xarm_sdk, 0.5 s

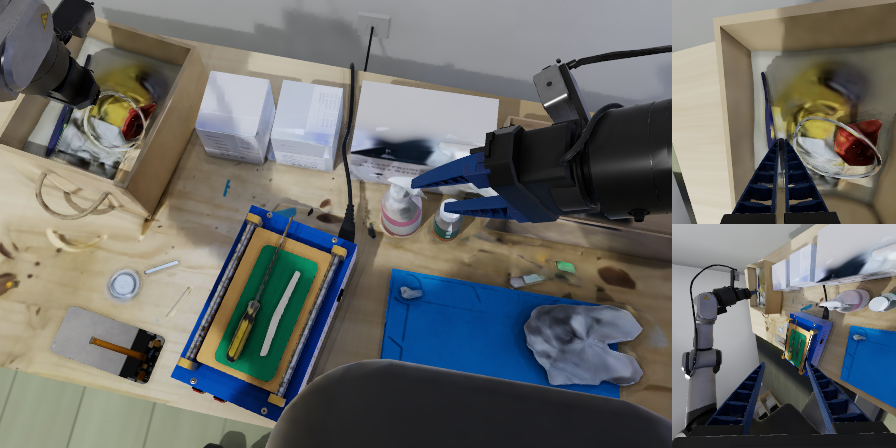R 350 -45 322, 0 76 -64, 0 -64 -76, 59. L 504 491 98, 23 17 -96, -10 -97 -20, 7. Camera 131 23 848, 31 5 -95, 17 -99 0
right.set_servo_cartesian([350.1, -44.7, 322.2, -130.1, 0.0, 0.2])
right.set_gripper_position(493)
left.set_servo_cartesian([504.5, 490.7, 98.4, -168.0, -12.1, -8.5])
left.set_gripper_position(57)

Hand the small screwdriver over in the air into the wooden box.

right.set_servo_cartesian([350.0, -44.5, 322.2, -130.2, 0.0, 0.2])
right.set_gripper_position(505)
left.set_servo_cartesian([503.3, 493.1, 76.5, -167.5, -11.9, -8.5])
left.set_gripper_position(169)
